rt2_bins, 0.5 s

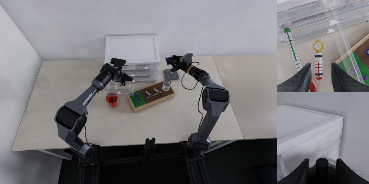R 515 -226 227, 77 62 -16, 63 -78 -1, 35. L 376 97 229, 46 -15 -88, -31 -95 0, 26. Camera -159 30 990, 50 -3 -87, -5 -100 1

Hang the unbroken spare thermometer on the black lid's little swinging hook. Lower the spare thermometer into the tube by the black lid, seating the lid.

0 128 128 128 128 128 128 163 128 129 128 128 129 128 191
